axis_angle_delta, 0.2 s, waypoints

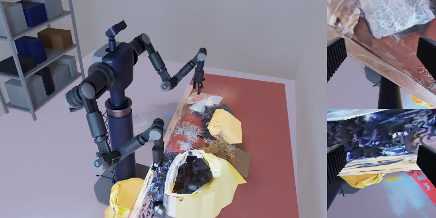R 458 -419 126, -2 0 -100, 0 -100 0, 74. L 449 418 170, -8 2 -100, 64 -77 -7, 74. Camera 879 -1470 1319, -29 77 -56, 94 35 0

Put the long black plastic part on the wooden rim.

left position: 0.6 -0.3 0.0; rotation: 0.08 -0.39 -0.92 1.1
